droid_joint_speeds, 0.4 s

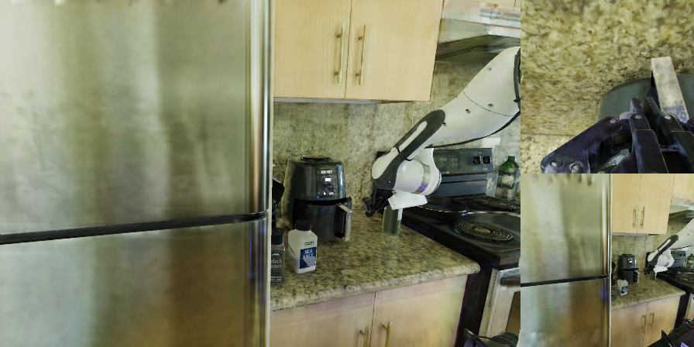R joints 2 -4 -8 -147 18 175 -23, 558 -86 156, 50 -3 -87, 6 100 0, 8. Camera -160 664 513, 90 -37 -21, -38 -92 0

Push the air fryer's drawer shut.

[0.06, 0.29, 0.11, 0.24, 0.23, 0.06, -0.14, 1.00]
